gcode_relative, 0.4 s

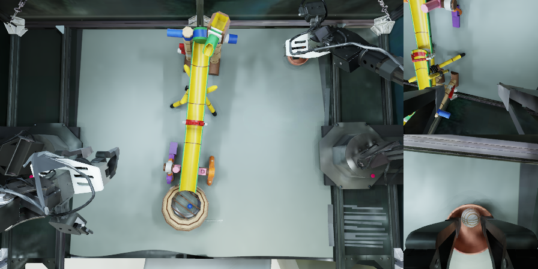R 328 -313 25, 27 3 -96, 11 -99 0, 25. L 11 207 284, 35 -28 -89, 3 96 -29, 61. Camera 3 -2 854, 7 0 -100, 0 -100 0

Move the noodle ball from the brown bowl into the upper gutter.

T1 G91 G1 X4.1 Y-0.4 Z59.0 A-0.1 B0.1 C0.0 S0.0
T2 G91 G1 X0.0 Y0.0 Z0.0 A0.0 B0.0 C0.0 S61.0
